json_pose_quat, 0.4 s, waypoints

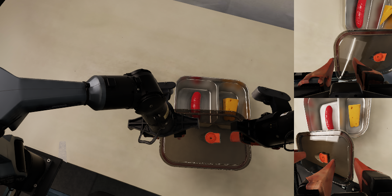R 232 -209 129, -1 35 -94, 22 -91 -34, 45. L 188 -29 112, 4 -26 -97, 24 -93 26, 47. Camera -9 -38 720, 41 14 -90, 32 -95 0
{"right": {"position": [0.232, -0.209, 0.129], "rotation": [0.176, -0.978, -0.108, -0.016], "gripper": 0.045}, "left": {"position": [0.188, -0.029, 0.112], "rotation": [0.132, 0.984, 0.123, 0.001], "gripper": 0.047}}

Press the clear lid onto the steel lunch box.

{"right": {"position": [0.282, -0.202, 0.129], "rotation": [0.195, -0.973, -0.123, -0.018]}, "left": {"position": [0.248, -0.050, 0.132], "rotation": [0.175, 0.975, 0.133, 0.020], "gripper": 0.046}}
